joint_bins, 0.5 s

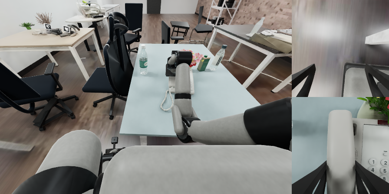R joints -10 -23 -4 -112 -20 85 2, 642 -113 99, 68 -5 -73, -7 -100 1, 45. L joints 34 17 6 -93 7 31 -4, 303 273 -368, 42 4 -91, 9 -100 0, 89. Torso joints 496. Base. Camera 63 58 478, 69 0 -72, 0 -100 0

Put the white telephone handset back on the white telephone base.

138 124 130 121 125 118 134 0 128 128 128 128 128 128 128 252 128 128 128 128
